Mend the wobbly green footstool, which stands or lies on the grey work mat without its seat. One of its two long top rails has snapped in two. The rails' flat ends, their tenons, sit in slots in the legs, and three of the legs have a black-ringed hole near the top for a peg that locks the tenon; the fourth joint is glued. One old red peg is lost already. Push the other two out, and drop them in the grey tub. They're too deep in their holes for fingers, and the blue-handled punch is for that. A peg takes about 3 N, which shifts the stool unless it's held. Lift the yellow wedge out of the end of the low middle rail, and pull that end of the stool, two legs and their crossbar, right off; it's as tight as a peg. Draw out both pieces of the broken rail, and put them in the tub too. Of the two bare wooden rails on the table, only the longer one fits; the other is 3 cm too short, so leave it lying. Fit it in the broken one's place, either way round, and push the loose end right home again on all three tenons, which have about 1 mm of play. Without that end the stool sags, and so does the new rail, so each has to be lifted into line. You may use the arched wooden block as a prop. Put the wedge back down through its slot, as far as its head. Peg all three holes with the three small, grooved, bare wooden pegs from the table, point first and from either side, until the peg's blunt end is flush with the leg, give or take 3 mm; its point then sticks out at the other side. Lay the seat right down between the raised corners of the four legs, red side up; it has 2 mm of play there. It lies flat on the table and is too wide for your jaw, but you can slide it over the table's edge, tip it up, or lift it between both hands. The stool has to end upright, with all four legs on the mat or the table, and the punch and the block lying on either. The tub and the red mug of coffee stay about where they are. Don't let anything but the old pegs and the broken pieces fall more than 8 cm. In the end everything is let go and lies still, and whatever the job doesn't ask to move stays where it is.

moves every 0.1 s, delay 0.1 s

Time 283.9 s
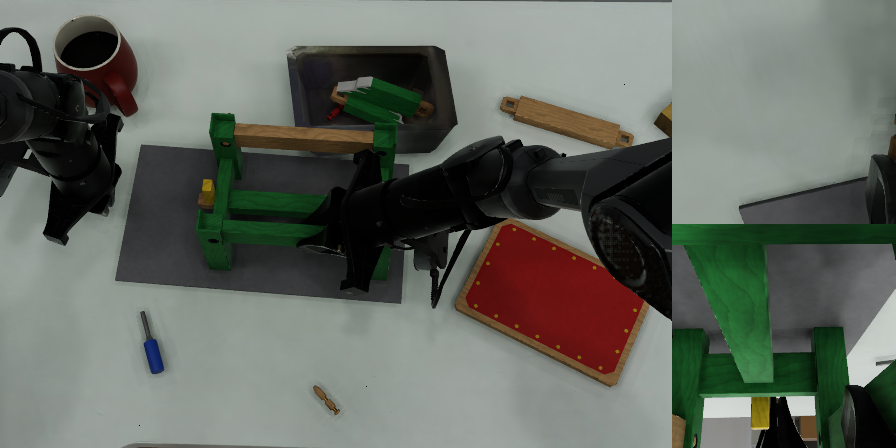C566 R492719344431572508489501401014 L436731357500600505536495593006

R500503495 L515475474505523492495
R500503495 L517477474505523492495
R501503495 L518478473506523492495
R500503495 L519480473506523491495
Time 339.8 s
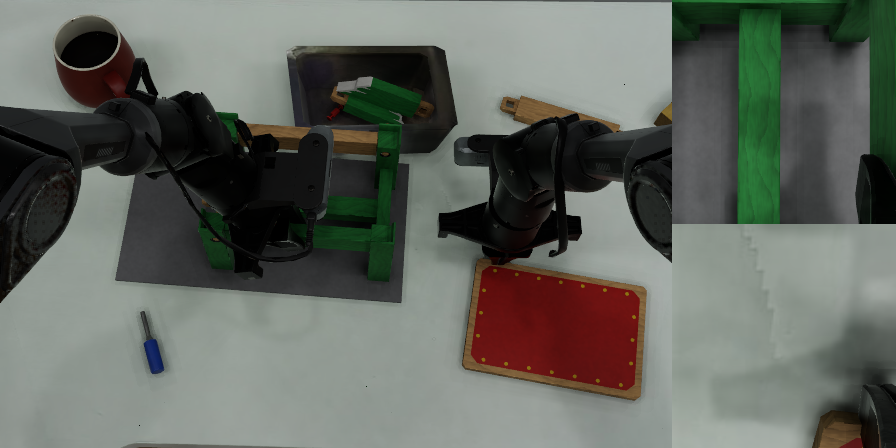C566 R545738346500600499600500497000 L491720344543590496491500400014

R494499485 L499501498
R498494493 L499501498
R502489500 L499501498
R505485504 L499501498
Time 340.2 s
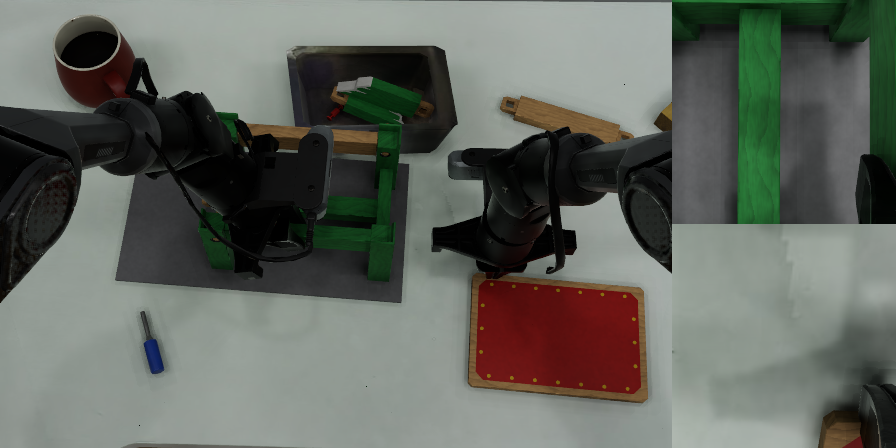C566 R543738343500600499600500497000 L491720344543590496491500400014

R505482507 L499501498
R504487505 L499501498
R504492503 L499501498
R503495503 L499501498
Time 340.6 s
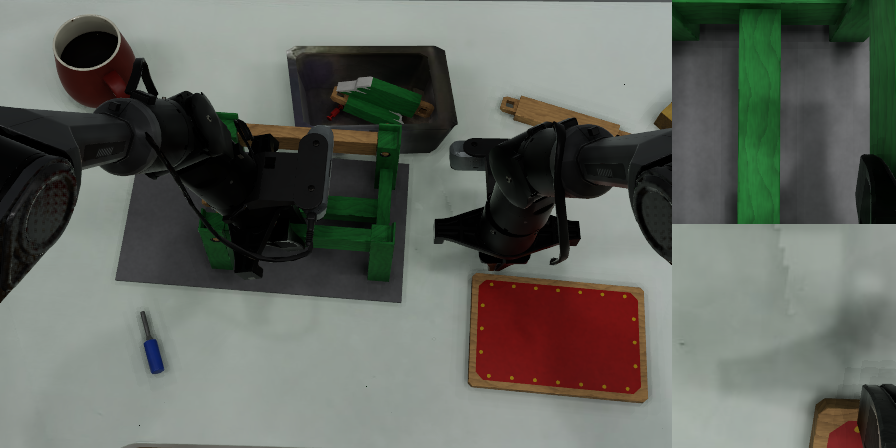C566 R543735344500600499600500497000 L491720344543590496491500400014

R502495503 L499501498
R502495503 L499501498
R502495504 L499501498
R502497502 L499501498
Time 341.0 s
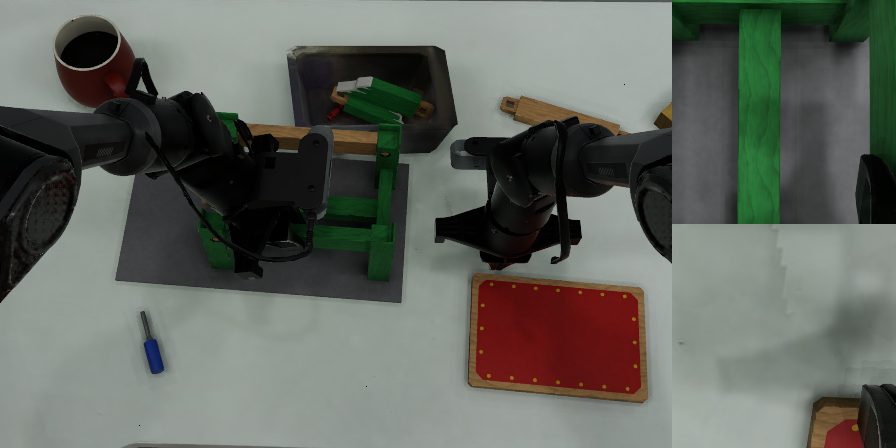C566 R544734344500600499600500497000 L491720344543590496491500400014

R502498501 L499501498
L499501498
L499501498
L499501498
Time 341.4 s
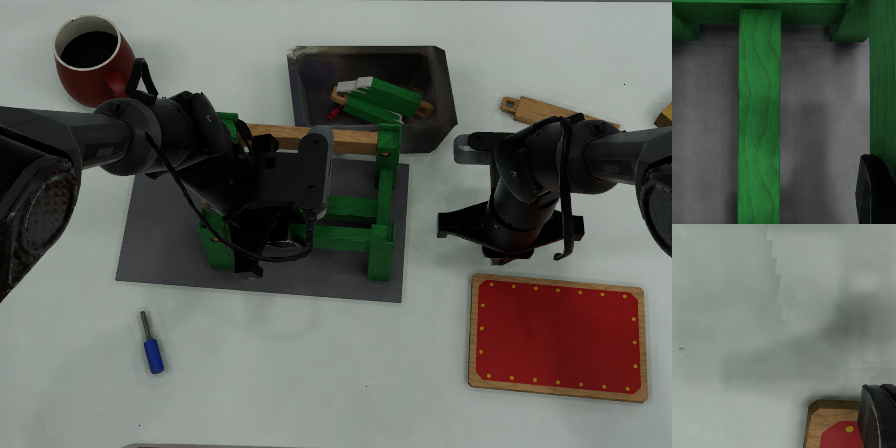C566 R544733345500600500600500497000 L491720344543590496491500400014

L499501498
L499501498
L499501498
L499501498
L499501498
L499501498
R508495495500501502514 L499501498500500500520
R516489490500501504509 L499501498500500500520
R526490485501501507518 L499501498500500500516
R531493485502501510512 L503494506500496499500
R528497487503501509507 L504492506500495498500
